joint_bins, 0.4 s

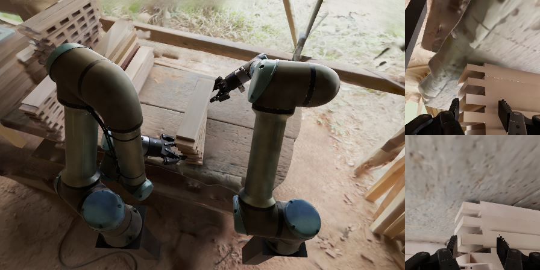R joints 85 -52 87 -100 -40 -121, 622 -16 81, -22 79 -57, -97 -26 1, 56. L joints 55 -62 162 -238 -122 26, 292 93 85, 22 -79 -58, 96 27 0, 55. Camera -198 -3 939, 56 1 -83, 4 -100 1

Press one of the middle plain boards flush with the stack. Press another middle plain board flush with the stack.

130 126 127 129 129 130 161 127 115 123 145 129 127 160
